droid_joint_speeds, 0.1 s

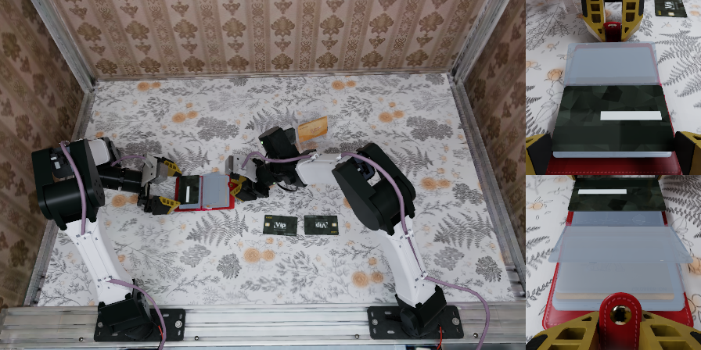R joints 38 129 79 1 -43 -38, 340 100 20, -4 83 -56, 100 4 0, 20. L joints 16 123 73 -63 59 117, 332 255 36, 4 -88 -47, -100 -5 0, 84. Camera -162 -1 947, 50 3 -86, 0 -100 -3

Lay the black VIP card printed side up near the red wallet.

[-0.02, 0.02, 0.04, -0.03, -0.01, -0.02, 0.64, 0.04, -0.15, -0.07, -0.08, 0.09, -0.02, 0.18]
